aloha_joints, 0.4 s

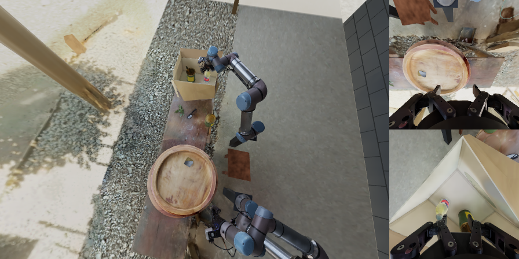R joints 42 -63 69 -109 -90 0, 593 -812 268, 16 -18 -97, 74 67 0, 59. L joints 72 -127 112 -103 -81 -15, 371 408 417, 49 0 -87, 1 100 0, 87. Camera 508 144 1384, 6 -28 -96, -98 -20 0
[1.253, -2.216, 1.962, -1.792, -1.420, -0.261, 0.99, 0.732, -1.103, 1.205, -1.906, -1.571, 0.002, 0.67]

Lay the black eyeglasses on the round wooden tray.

[1.253, -2.216, 1.962, -1.792, -1.420, -0.261, 0.99, 0.885, -1.241, 1.307, -1.791, -1.501, -0.373, 0.66]
